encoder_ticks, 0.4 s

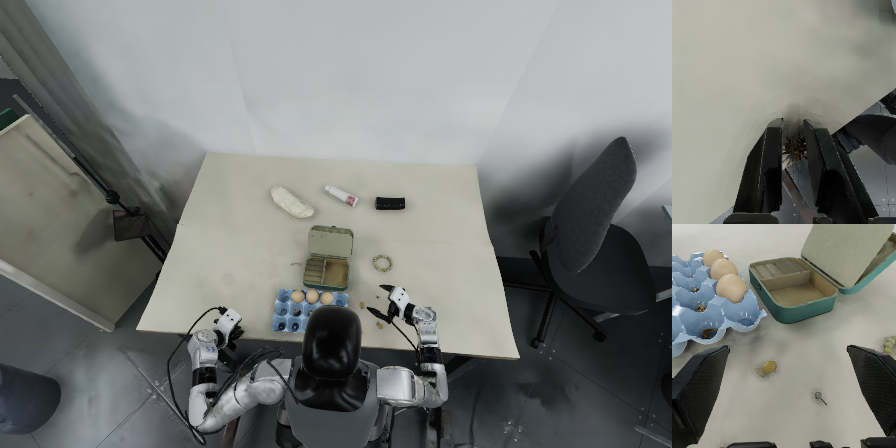R joints -16 -39 0 -3 23 15 62, 290 -119 73, 45 84 -31, 88 -47 0, 82. L joints 23 51 34 -8 -16 25 -60, 174 308 13, 51 -35 -79, -57 -82 0, 14. Camera -145 -5 1119, 56 3 -83, 7 -100 1
1868,1608,2049,2013,2313,2215,2753,82,2312,2630,2440,1953,1869,2336,1364,14

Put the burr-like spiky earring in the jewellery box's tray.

1868,1608,2049,2013,2313,2215,2753,82,2323,2633,2449,1961,1871,2338,1361,8
